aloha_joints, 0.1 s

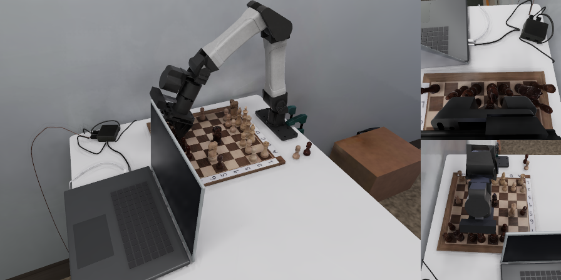R joints -3 99 64 -26 0 0, 373 -21 52, 48 -3 -88, -5 -100 0, 14. Camera 584 732 644, -31 -72 -62, -92 39 0
[-0.057, 1.726, 1.109, -0.455, -0.005, -0.003, 0.18]

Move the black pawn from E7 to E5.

[-0.075, 1.605, 1.074, -0.549, -0.066, -0.121, 0.00]
